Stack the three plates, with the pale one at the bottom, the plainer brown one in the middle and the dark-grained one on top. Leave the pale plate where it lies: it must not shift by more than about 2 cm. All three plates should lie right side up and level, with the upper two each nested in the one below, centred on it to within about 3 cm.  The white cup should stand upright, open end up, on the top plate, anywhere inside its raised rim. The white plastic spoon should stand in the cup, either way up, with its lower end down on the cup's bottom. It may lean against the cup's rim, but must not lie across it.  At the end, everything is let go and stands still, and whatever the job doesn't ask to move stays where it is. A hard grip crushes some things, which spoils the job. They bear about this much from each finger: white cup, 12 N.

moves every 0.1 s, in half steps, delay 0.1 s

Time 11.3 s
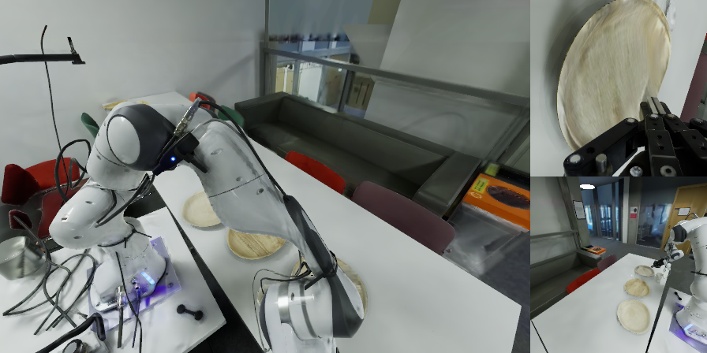C538 R544670325535563569526423558000e458547343

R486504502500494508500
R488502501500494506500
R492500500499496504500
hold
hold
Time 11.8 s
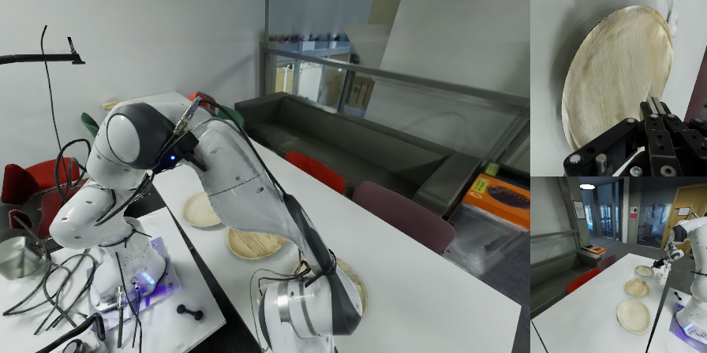C538 R542670326533565569527424559000e458547343

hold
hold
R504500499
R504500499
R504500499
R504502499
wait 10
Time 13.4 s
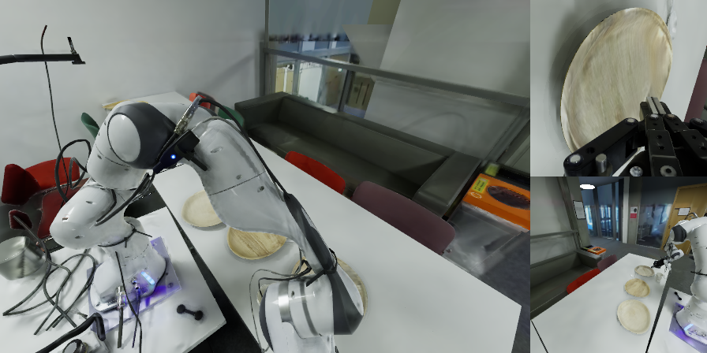C538 R541670326532565569527424559000e458547344

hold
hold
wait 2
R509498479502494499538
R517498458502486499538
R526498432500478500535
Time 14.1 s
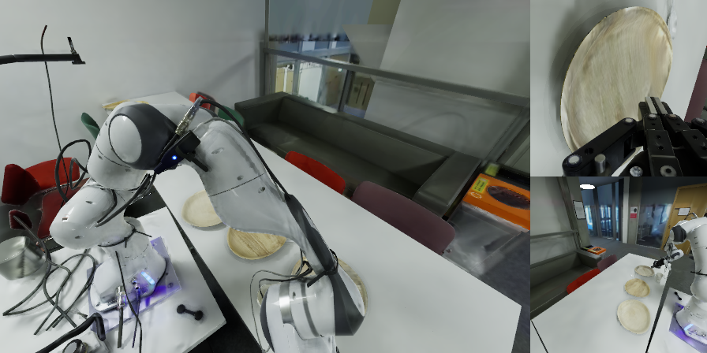C538 R542670325531564570526423559007e459548342

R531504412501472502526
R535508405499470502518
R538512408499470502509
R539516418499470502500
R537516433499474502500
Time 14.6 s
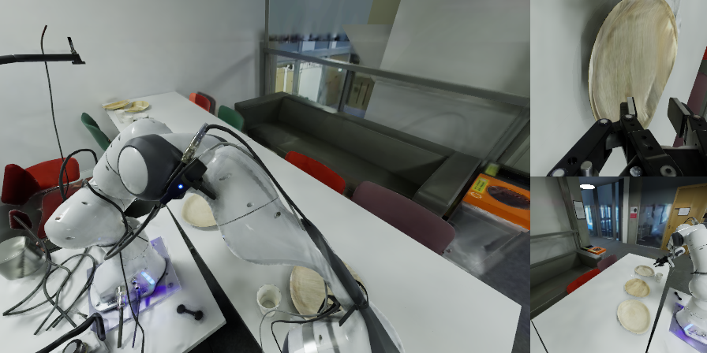C538 R546668310521564574517423561038e464558333

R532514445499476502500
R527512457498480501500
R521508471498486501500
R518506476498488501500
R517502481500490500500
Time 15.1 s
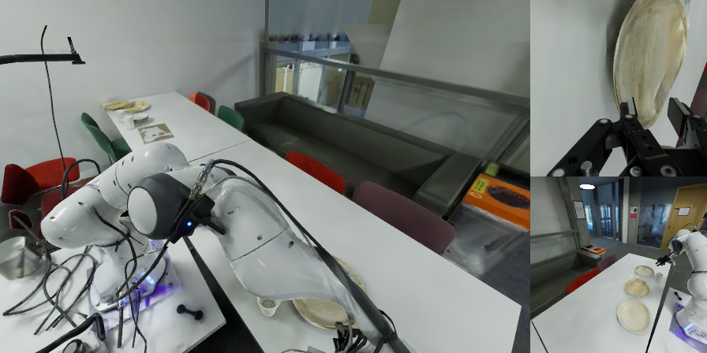C538 R550669301512564576510423563038e467570324

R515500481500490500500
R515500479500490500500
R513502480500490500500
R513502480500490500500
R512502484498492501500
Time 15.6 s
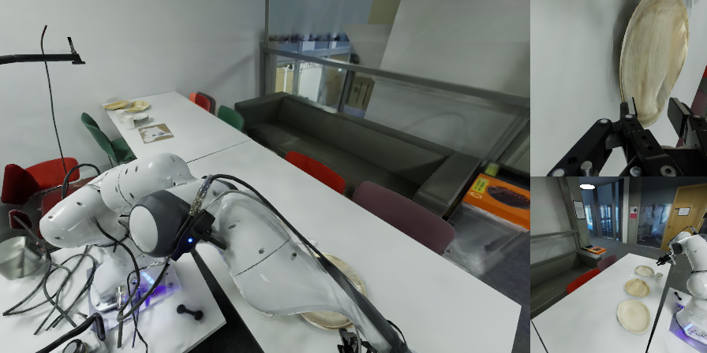C538 R552669298508564576508423563038e467575320

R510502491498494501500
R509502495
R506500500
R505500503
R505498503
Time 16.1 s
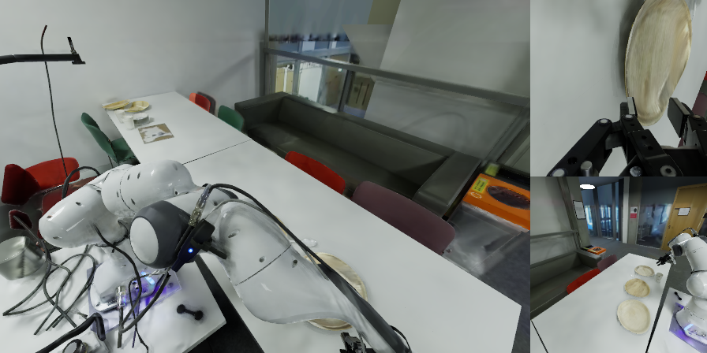C538 R553670296506564576507424564038e467579318

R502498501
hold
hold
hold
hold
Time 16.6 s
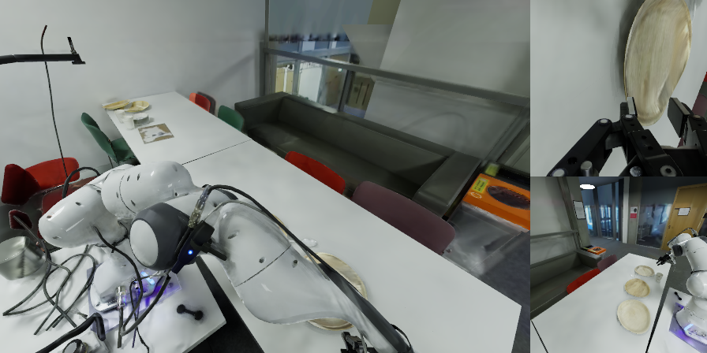C538 R553670296506565576506424564038e468580318

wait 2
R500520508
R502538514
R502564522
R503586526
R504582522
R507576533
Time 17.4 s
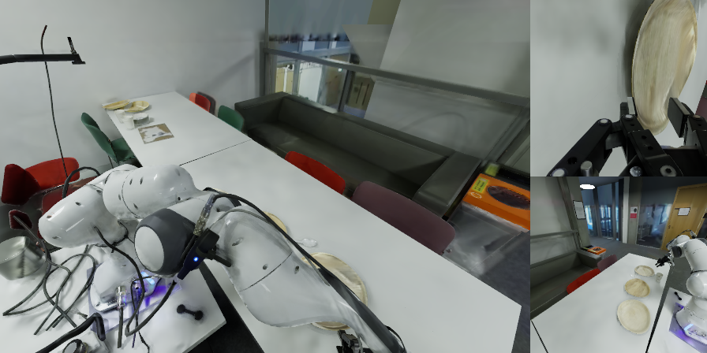C538 R552677299504563577507423563038e468583318

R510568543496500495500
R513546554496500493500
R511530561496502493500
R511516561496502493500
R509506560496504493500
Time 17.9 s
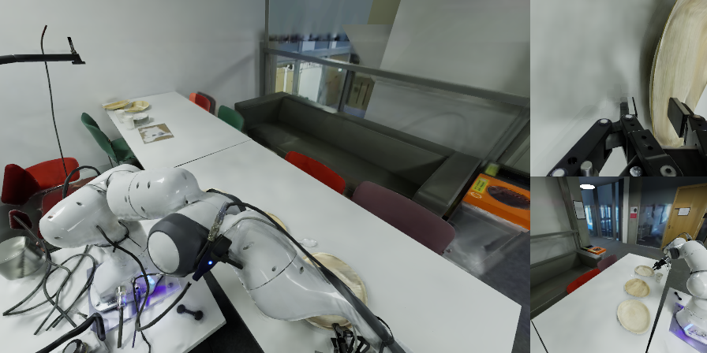C538 R553687308502563577507423563038e470586321

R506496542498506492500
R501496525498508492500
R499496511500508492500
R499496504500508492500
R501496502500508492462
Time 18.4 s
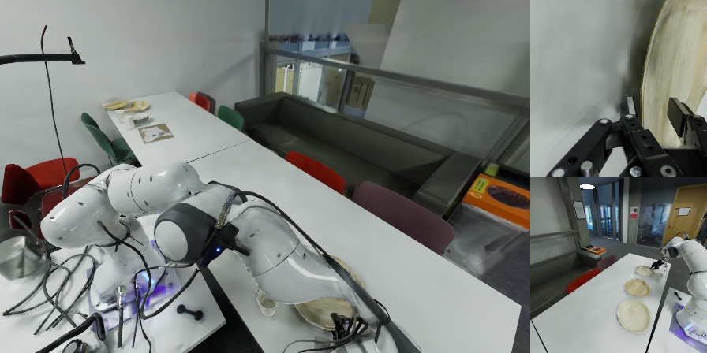C538 R554688314501564577507423564038e472584325

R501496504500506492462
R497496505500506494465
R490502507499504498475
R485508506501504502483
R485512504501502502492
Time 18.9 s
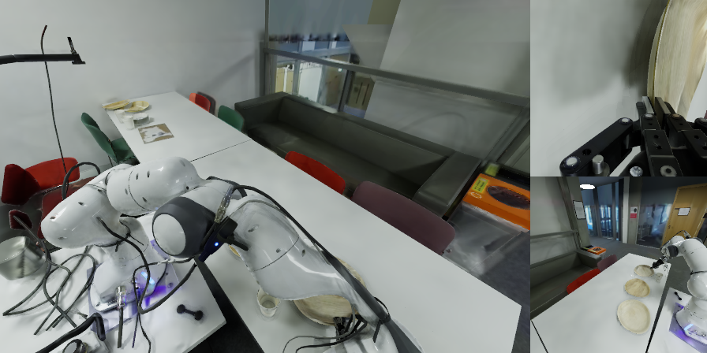C538 R556686314506564576504423564005e471581326

R487514498
R491514496
R493514496
R496512495
R498510494
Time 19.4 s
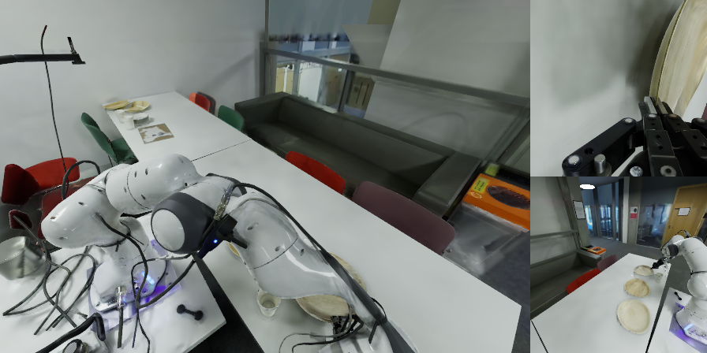C538 R554686315507563577505422563003e471579327

R498510494
R498510494
R498490494
R498472494
R498438494
R498406494
R497394497
R494394502
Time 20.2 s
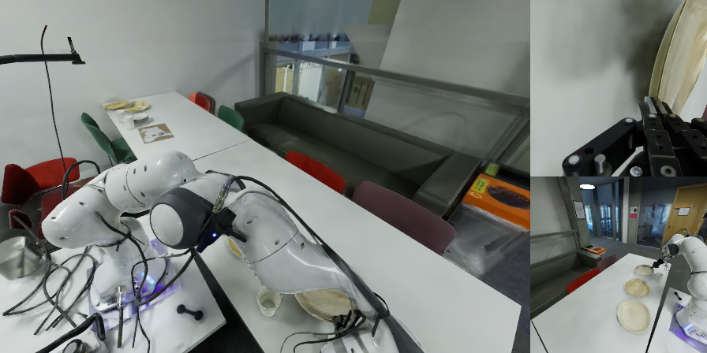C538 R555682313506566575504425566002e471577328

R492416509505502505498
R489440513507500504498
R488458516510500506498
R488466516510500506498
R490468515509500504498
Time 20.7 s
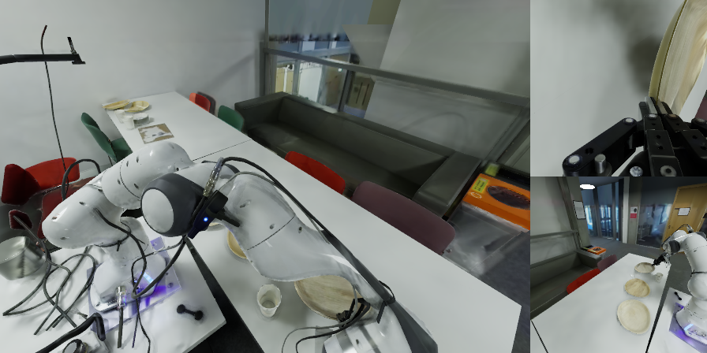C538 R555674312507567574505426567002e469571329

R491466513509500504498
R494466510507500502498
R495472505506500500498
R496482501
R498494499
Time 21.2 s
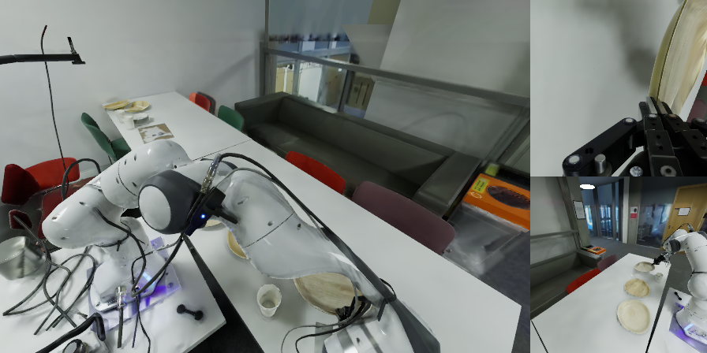C538 R554670314506565576506424565002e468570329

hold
R500506500
R502506501
R505504503
R505504503
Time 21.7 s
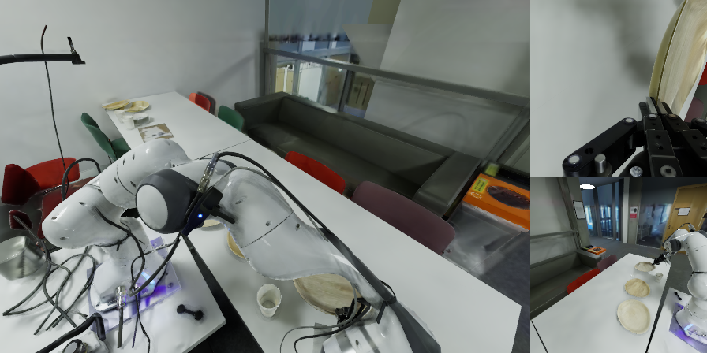C538 R554670314506564576506423564002e468569328

R504504501
R504504499
R503504497
R503504495
R503504495
R503504497
R503504497
R504504499
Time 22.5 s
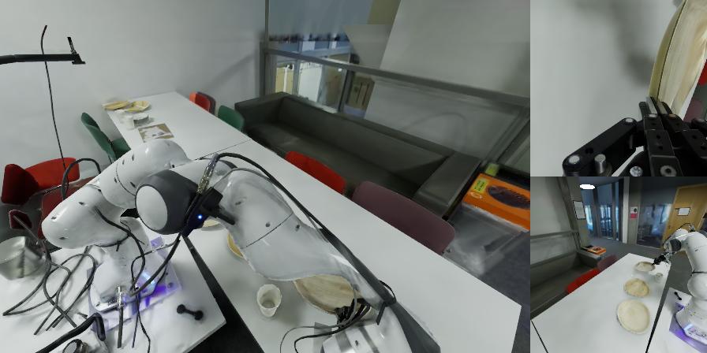C538 R554670314506564577506423563002e468569328

R504504499
R503504497
R503504497
R503504497
R501504498
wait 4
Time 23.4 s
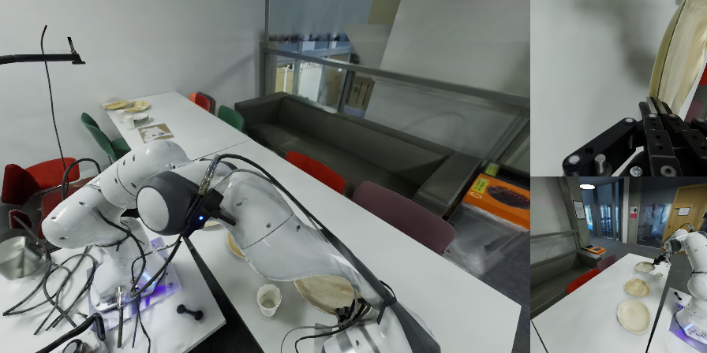C538 R554670314506564576505423564002e468569328

hold
R488498518501492502498
R476498534501486502498
R458498558501474502498
R445496578502468501498
R438492582505468503498
R431486588505466503498
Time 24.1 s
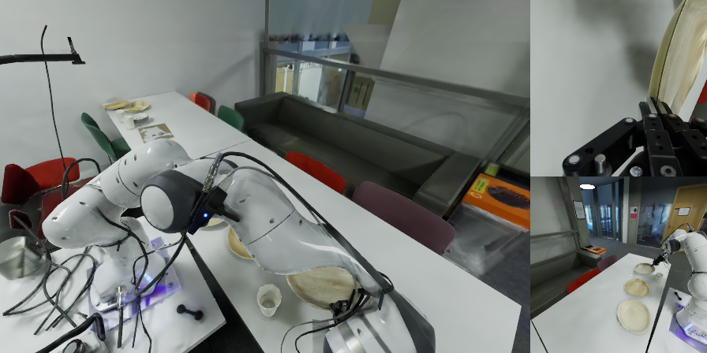C538 R551672320497565576498424565002e469569330

R426480590505466503498
R422476591507466502498
R418474592507466502498
R417476594507464502498
R416476592507466502498
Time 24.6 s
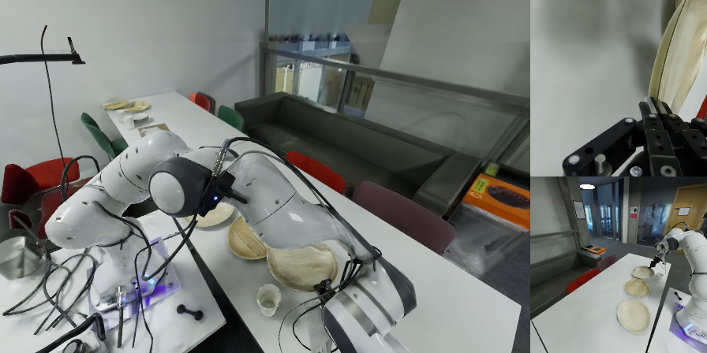C538 R541674334479565573484424563002e469566337

R416476592507466502498
R414476591507464502498
R415476589507466502498
R415476589505466505498
R413476589505466505498
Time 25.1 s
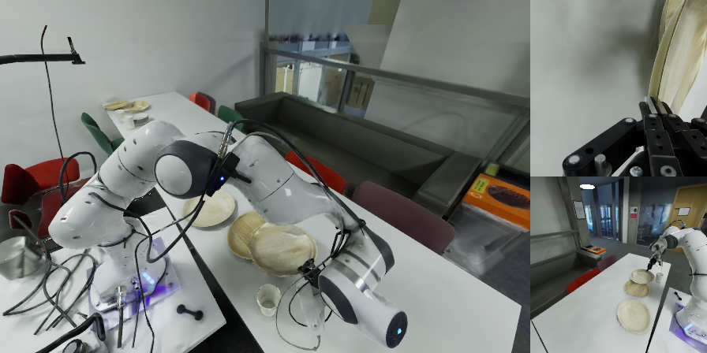C538 R530674349462563567470423556002e468562345

R414476587505466503498
R414476587505464503498
R414478587505464503498
R417480582504466501498
R417482582504466501498
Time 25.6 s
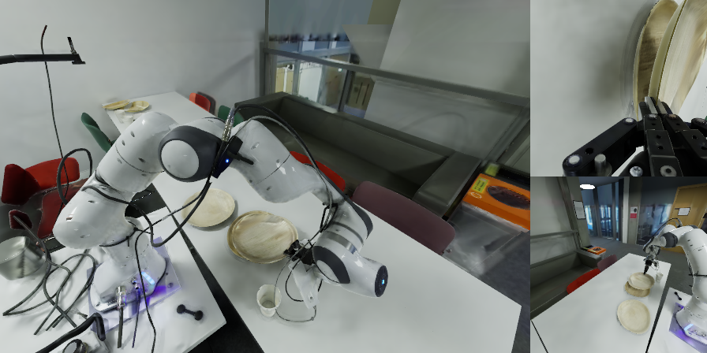C538 R519673364446561557459421546002e466558354

R417482580504466501498
R418484577502466501498
R418486577502466499498
R418486577502466499498
R420486577502466499498
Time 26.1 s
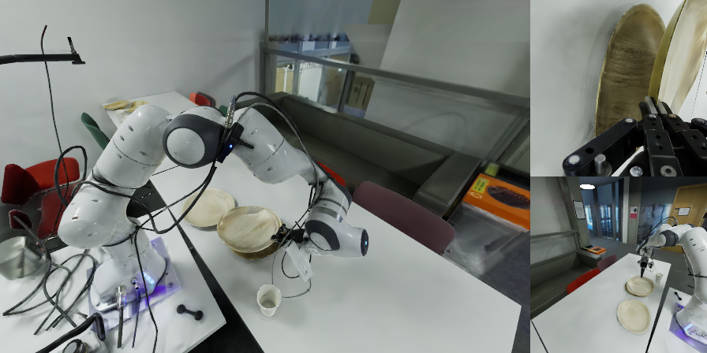C538 R508673379433560544451420534002e463555362

R419486575502466499498
R419486575502466499498
R420488570502466499498
R420488570502466499498
R420488569502466499498
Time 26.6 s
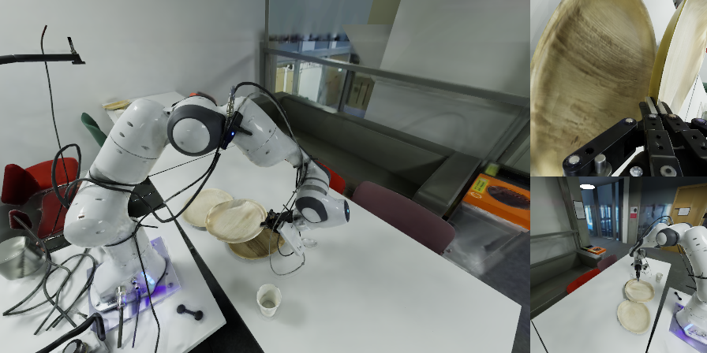C538 R497673394424559528445419520002e460553370

R422488568502466499498
R421488566502466499498
R421488566502466499498
R422488564502466501498
R422490564502464501498
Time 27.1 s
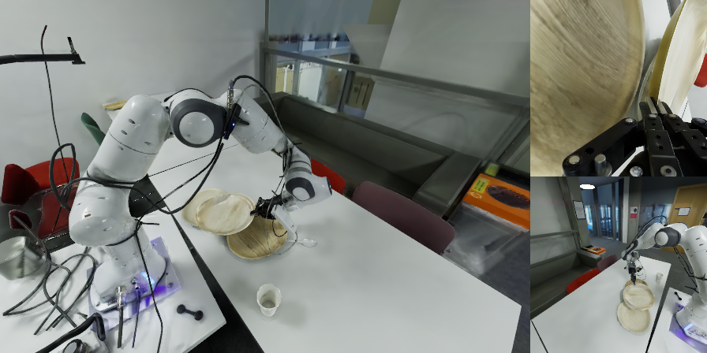C538 R486673409420558511442419506002e456552378

R423490566502464501498
R426490563502464499498
R429490564502464499498
R433490565502464499498
R437490564500464500498
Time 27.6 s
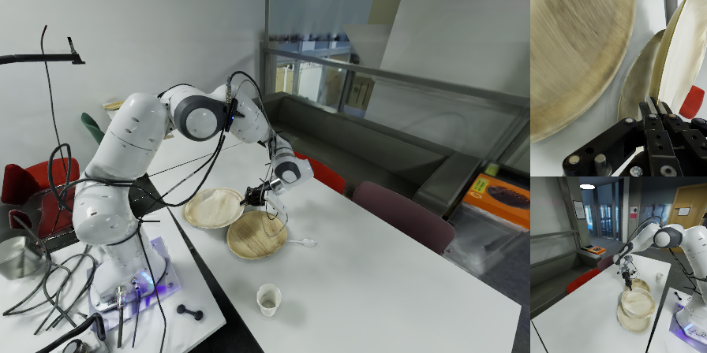C538 R473673423419558493443418491002e452552386

R438494566500464500498
R438496566501464502498
R439500563499466502498
R456502542497476503498
R466518526495482505498
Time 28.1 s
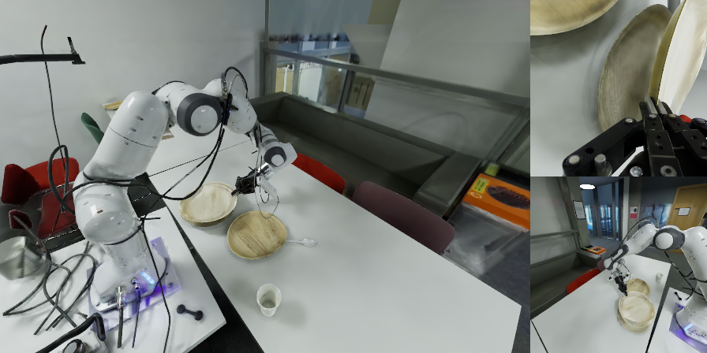C538 R463672437423560476445420476002e448553394

R475528515495486505498
R478534510495490505498
R480534510495490505498
R481526507495492505498
R487522504497494503498
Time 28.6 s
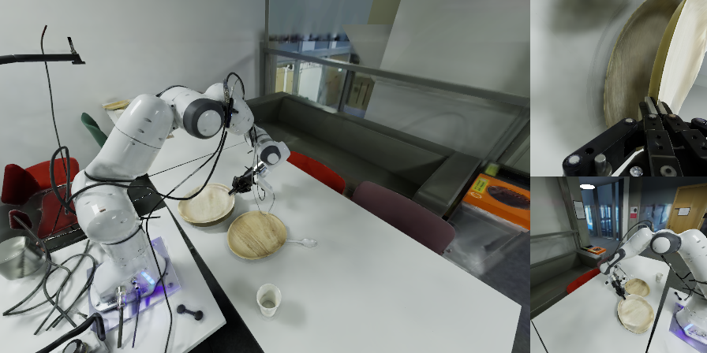C538 R459677441425559470448420472002e448557398

R489520499
R493518496
R493520496
R493522496
R493522496
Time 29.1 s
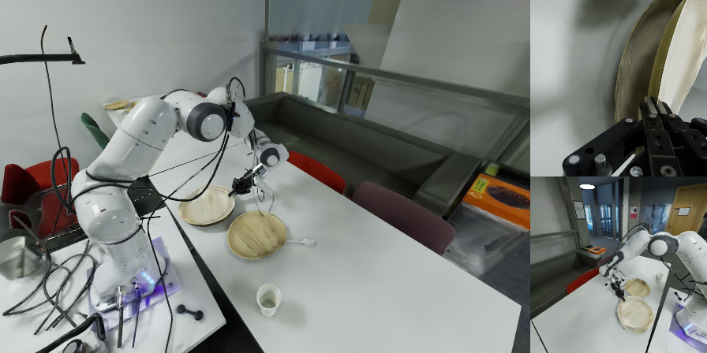C538 R459681442425559469448419472002e449560400

R493518496
R491512496
R491506496
R491504496
R491502496
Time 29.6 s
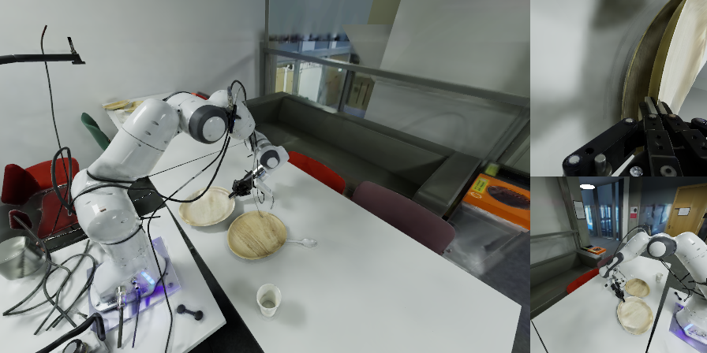C538 R459683442425559469449419472002e449562400

R490502494
R492502494
R492502494498498501514
R494502493498500501511
R498500492498500501509
R500498492
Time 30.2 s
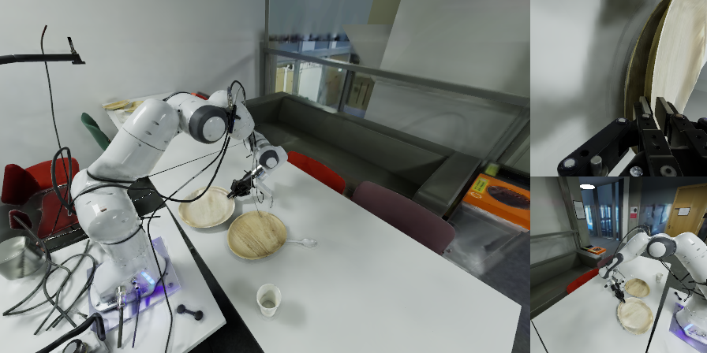C538 R458684442425558468449419471013e449562401

R500496494
R499496496
R498494499
R498494499
R496494499
R498494499
R498494499
R498494501
R498494501
R498494501
R498496501
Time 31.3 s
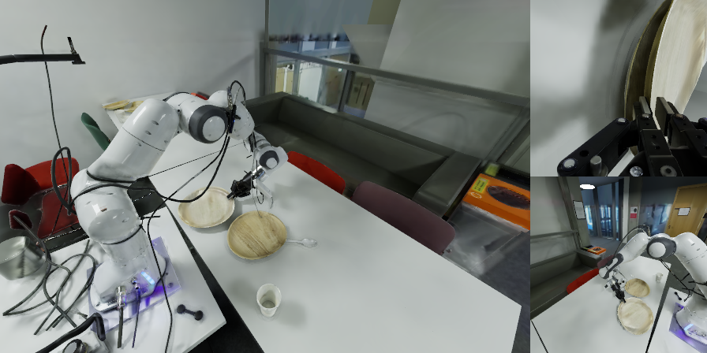C538 R458684442425558467449419472013e449562401

hold
hold
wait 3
R518500512
R537498519
R561488532500504500500
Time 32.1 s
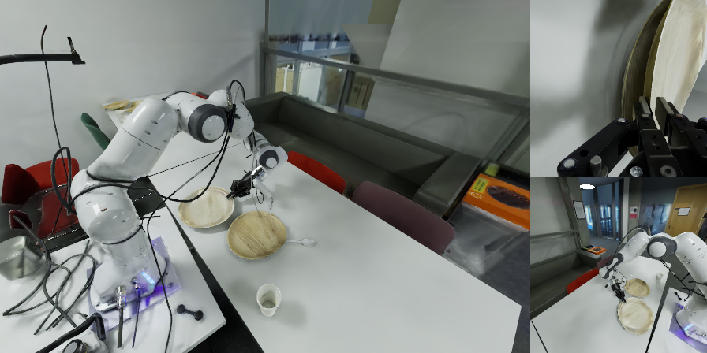C538 R457683441425558467449419472013e449561401

R581482544500506500500
R574488539499506502500
R572480513496522501500
R570472484494536502500
R569476458496544501500
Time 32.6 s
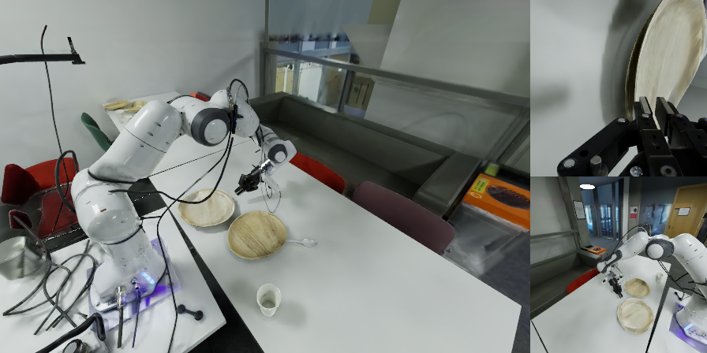C538 R468677445425559470447419473013e451564400

R567478437496544501500
R558482427496542499500
R533490449496532499500
R526492451496530499500
R528496451497530497500
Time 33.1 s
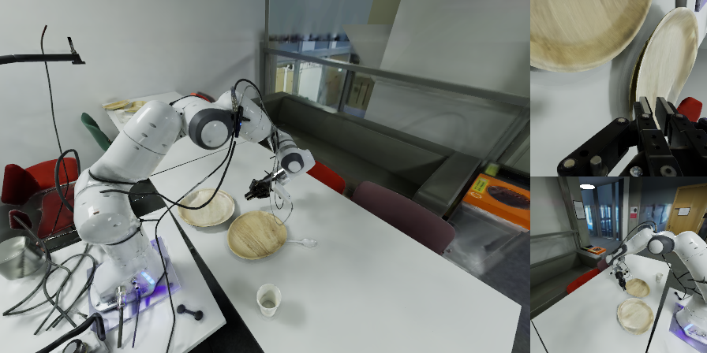C538 R480673432420558487443419486013e456561391

R537500442496534495500
R531502456497528497500
R536500450497532497525
R539502447497532497525
R545502439496536495522
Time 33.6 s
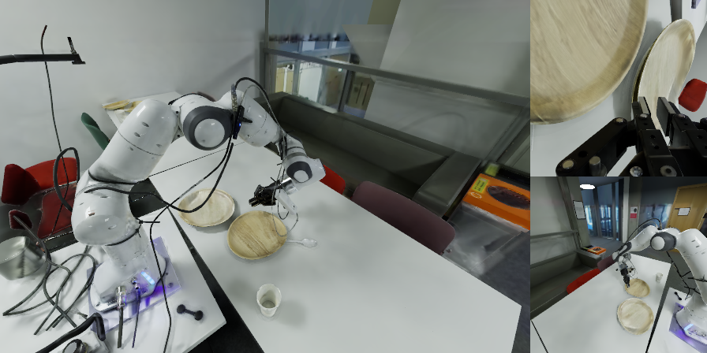C538 R486672421419558498442419496020e457557384

R535504457496528495513
R538502452496530495505
R540502449496532495500
R548502441496536495500
R537502456497530497500
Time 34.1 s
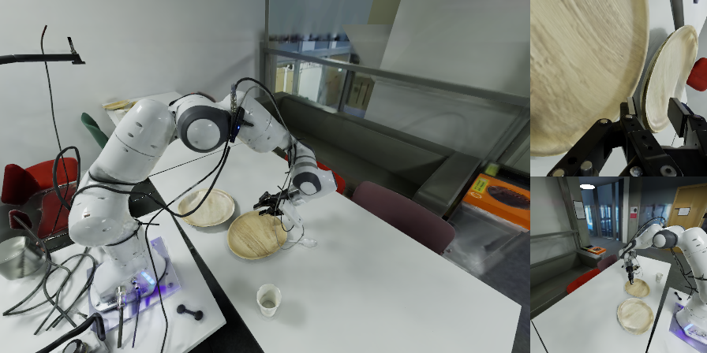C538 R493671410420559511441419506038e459555378

R540502451497530497500
R543502448496532495500
R550502440495536495500
R539502456495528497500
R542502451495530497500
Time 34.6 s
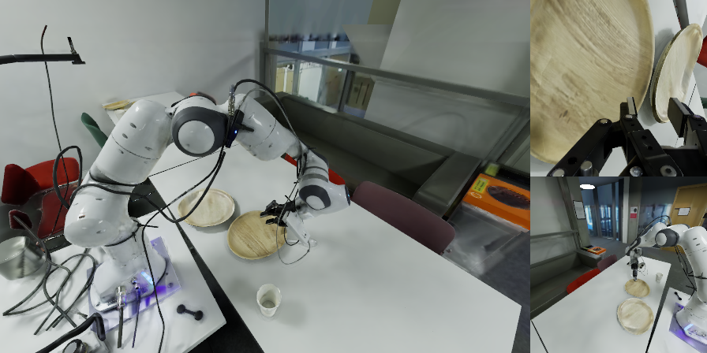C538 R501670398424560523442420517038e461554371

R543502448495532497500
R551502440495536497500
R541504455495528497500
R546504450495530497500
R551502446495532497500
